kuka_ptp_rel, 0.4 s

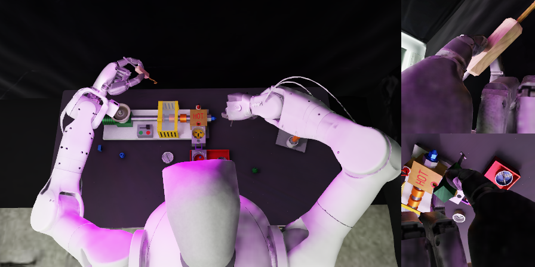R joints 136 -33 -60 97 -113 -23 19, 481 -121 223, 39 -2 -92, -26 -96 -9, 12, tips -45 -84 196, -44 -103 196, -28 -77 98, -6 -78 91, 12 -85 82. L joints 51 -51 55 83 -56 14 8, 568 187 377, 14 -98 -12, 99 14 1, 12, tips -43 87 192, -44 108 193, -26 79 99, -6 81 93, 13 87 83. Camera 22 17 1262, 35 -1 -94, -3 -100 0

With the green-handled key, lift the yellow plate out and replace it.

R: PTP_REL {A1 0.61, A2 -2.45, A3 -2.93, A4 -2.08, A5 -0.33, A6 -1.90, A7 0.80}
R: GRIP(0.0)
L: GRIP(0.0)
